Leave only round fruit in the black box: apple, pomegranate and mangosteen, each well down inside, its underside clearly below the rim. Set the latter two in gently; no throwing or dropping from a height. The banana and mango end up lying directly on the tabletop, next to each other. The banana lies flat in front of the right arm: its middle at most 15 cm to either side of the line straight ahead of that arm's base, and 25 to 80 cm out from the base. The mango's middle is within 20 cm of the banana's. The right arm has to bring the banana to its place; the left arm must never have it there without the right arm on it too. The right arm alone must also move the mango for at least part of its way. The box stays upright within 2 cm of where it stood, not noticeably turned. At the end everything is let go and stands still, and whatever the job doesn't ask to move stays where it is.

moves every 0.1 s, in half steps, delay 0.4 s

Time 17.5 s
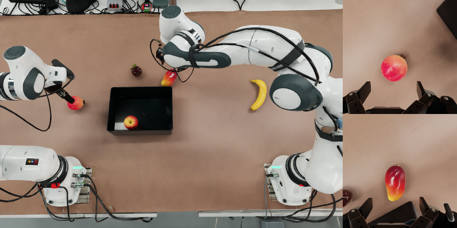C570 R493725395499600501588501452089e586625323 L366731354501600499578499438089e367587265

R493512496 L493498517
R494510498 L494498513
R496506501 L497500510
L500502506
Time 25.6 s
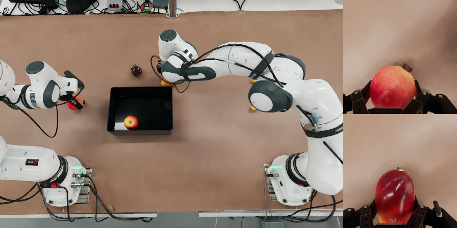C570 R491756396500600500588500452064e579643328 L366755356500600500577500436079e368592297

R509440499 L499420502
R518412497 L499382504
R547398490500496500490 L508358502
R575394482498494499490 L516348501
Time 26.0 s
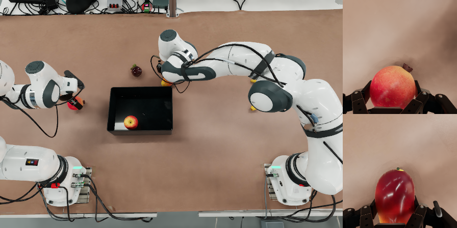C570 R491756396500600500588500452064e580641328 L366754356500600499577499436079e368591293

R616408473498490499490 L549364493506500502490
R648424464498486499490 L580386486505498504490
R669444458497484501490 L628420476505498504490
R677458454499484504490 L665448470
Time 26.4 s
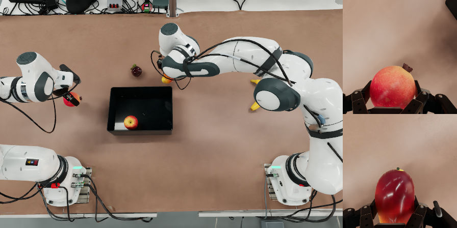C570 R495744397500600501588500452064e584633326 L367737356502600498576497435079e367588276

R677472452498482506490 L688476464
R674478451498482508490 L695494462
R671482452498484508490 L695506464
R668484456499484508490 L695512469
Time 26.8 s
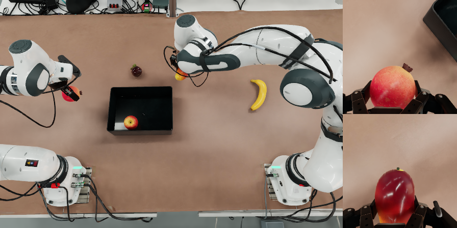C570 R517734394503600501590497457064e596616321 L382721354500600500575500434079e367588257

R664486461499484508490 L701516477498494499490
R661488464501484511490 L708524481497494497490
R658498467501486511490 L716538484495494496490
R656508473503488509490 L720552483493494496490
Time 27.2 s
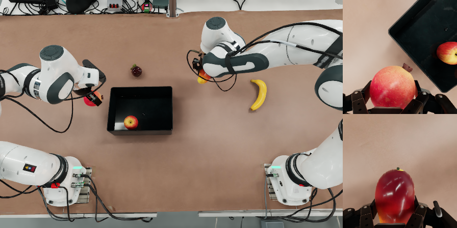C570 R545733387504600500594496465064e609603312 L410719345499600502575502434079e369588254

R640524478503490509490 L716574484493496496490
R621536484503492509490 L709592486495496496490
R586548494503494509490 L675614492495496496490
R558554504506496508490 L647628495493496496490
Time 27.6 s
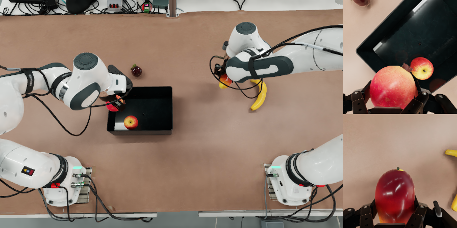C570 R571735381504600498596496473064e618596304 L437720340499600502576503435079e374588263

R527552513506498508490 L603628500493496496490
R510554520504498508490 L572622504493496496490
R500550527504498506490 L548604507496496494490
R498548533504498506490 L535586509
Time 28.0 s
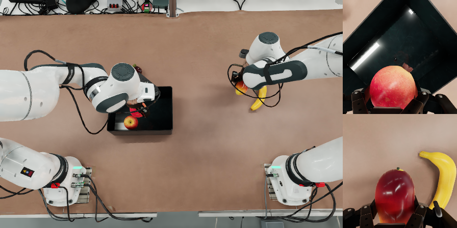C570 R589743376503600498597496476064e622594302 L460730336498600503576503435079e384590282

R497540535505498504490 L529568509
R499534535 L527558507
R498528537 L528550505
R496522539 L528546503
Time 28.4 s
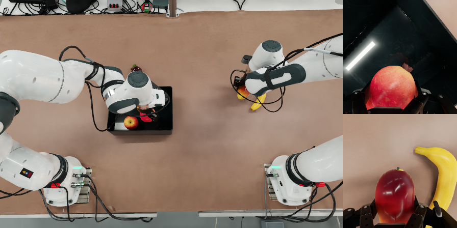C570 R591750374501600498597498476064e622596306 L465745336499600499576500435079e391595297

R496518539 L528544503
R494516538 L527542502
R493512540 L527538502
R493510540 L525536502
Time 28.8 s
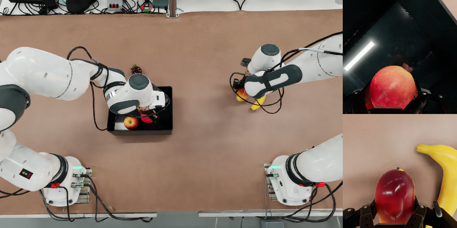C570 R591754374501600498597498477064e621597309 L465749336499600499576500435079e394598301

R495508541 L524532504
R495506541 L524530504
R495506541 L524530504
R495506541 L525530502
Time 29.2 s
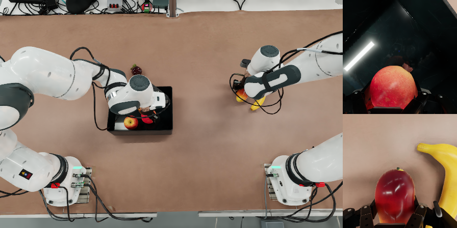C570 R591755373501600498597498477064e621598310 L465750336499600499576500435079e395598302

R495506534 L521528499
R496506524 L516524497
R498504512 L507516498
L502506501
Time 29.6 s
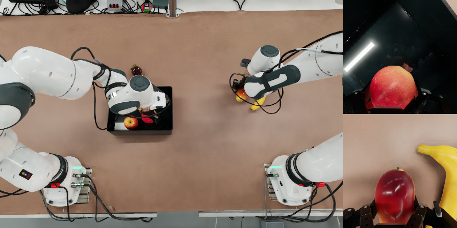C570 R591755376501600499597499477064e620599311 L467751337500600500576500435079e395599303

hold
R501498498
R501498498
R501498498
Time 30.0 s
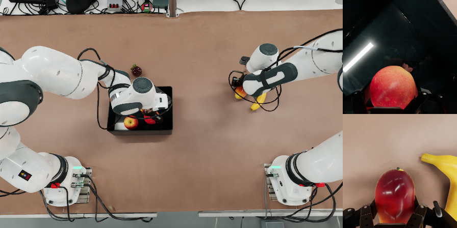C570 R590757379500600500597500476064e620600313 L469754336501600500577499436079e397601305

R501498496
R501498496
R501498496
R501498496
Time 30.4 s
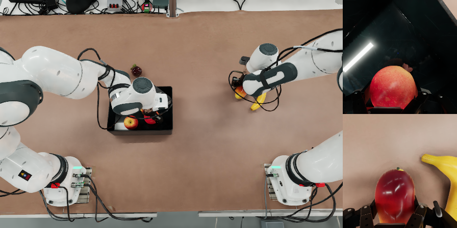C570 R590757379500600500597500477064e620600313 L469754336501600500577499436079e397601305

R501498496
R501498496
R501498496
R501498496
R501498496
R501498496
R501498496
R501498496500500500525 L498502499500500500514
R501498496500500500525 L498502499500500500510
R501498496500500500525 L498502499500500500510
R501496498500500500519 L498500499500500500507
R499496502500500500505
R499494502 L502492501
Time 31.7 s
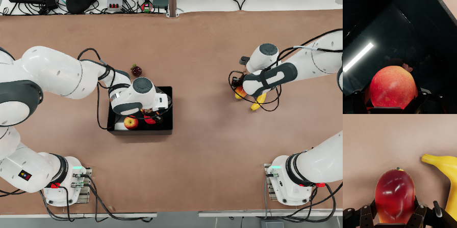C570 R590757379500600500597500477070e620600313 L469754336501600500577499436081e397601306

R499494502 L501490503
R499496502 L500490500
L498492499
L496492499
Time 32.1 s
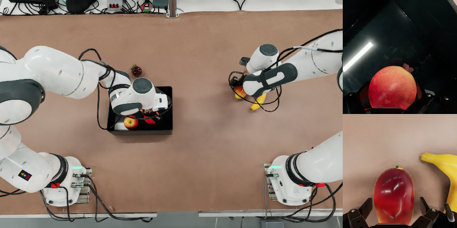C570 R591757378500600500597500477089e620600313 L469755336501600499577499436089e398602306

L496494499
L496494499
R501490498 L496474499
R501480498 L494456498
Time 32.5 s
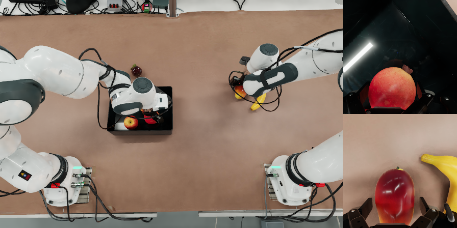C570 R590756379500600501597500477089e620599313 L469755337501600499577499436089e398601306

R501454498 L492414504501498503500
R499430497 L486380510499494502500
R497398497 L471360545497480501500
R497376495 L456352576497466501500
R497358495 L441370617497448501500
R500350494 L437390643496436499500
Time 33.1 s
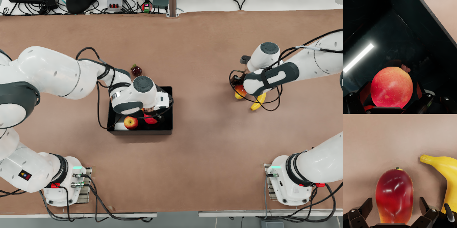C570 R591752379501600500597499477089e621597309 L470747337501600501578500437089e394598301

R502352494 L435422662495422496500
R501356498 L438446671493414496500
R499376502 L443470675491412495500
R498394506 L450488679489412494500
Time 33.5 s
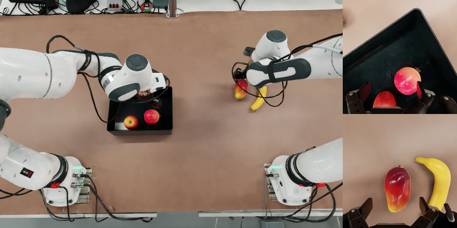C570 R590733379501600500597499477089e624592295 L463725353499600503590503456089e387592292

R496424507 L458518676489422494500
R495446509 L462544675489430494500
R496470511 L472580644489448496500
R496486511 L479604615490464497500
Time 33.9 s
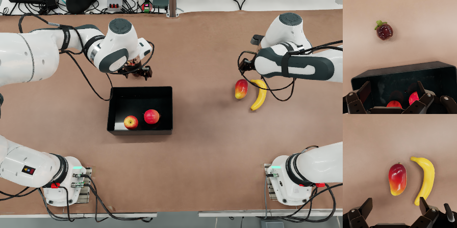C570 R591713377501600501597499477089e627588280 L451714380498600505600502499089e384593296

R496494511 L493608573492480499500
R496496511 L502602547494490498500
R496496511 L506570527496494499500
R496496513 L505542518
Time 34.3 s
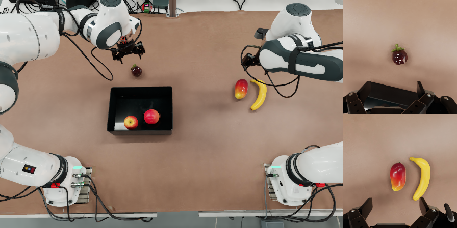C570 R591707377501600501597500478089e628588275 L444719402500600503595500530089e385599309

R496496511 L501522515
R496500511 L499514515
R496504507 L498514512
R496506505 L498516508
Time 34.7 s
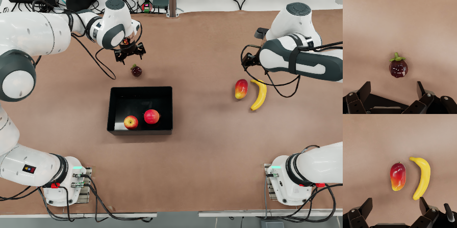C570 R591706377500600501597500477089e628588275 L444730406499600500594501534089e387605318

R496508505 L498518508
R499506504 L499516508
R499504504 L500512506
L503508505
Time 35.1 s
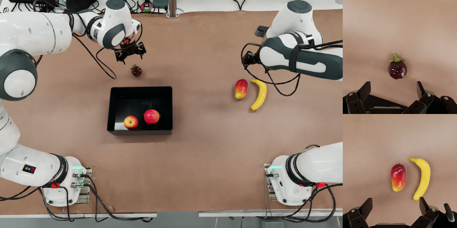C570 R591705378500600501597500477089e628588276 L444729407500600500594500534089e387606318

hold
hold
L500496500
L499496497
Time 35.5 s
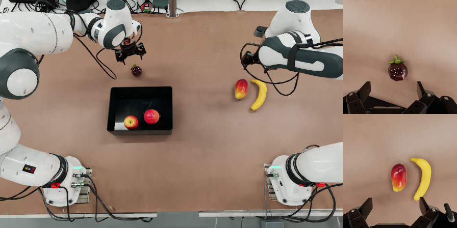C570 R590706379500600500597500477089e628588277 L444732407499600500594501535089e387607320

L499496497
L499496497
L499496497
L499496497
L499496497
L499496497
L499496497
L499496497
L499496497
L499498497
L499498496
L497500495
L497500495
L497500495
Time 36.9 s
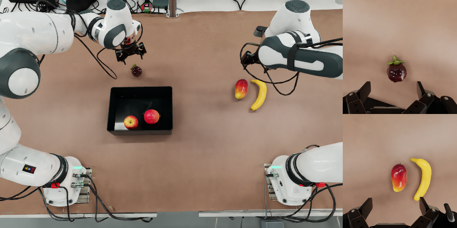C570 R590706379500600500597500477089e628588277 L445732408500600500594500535089e388607320

L501516490
L504532482
L505560485
L505582491
L507586498
L507588504
L508580509
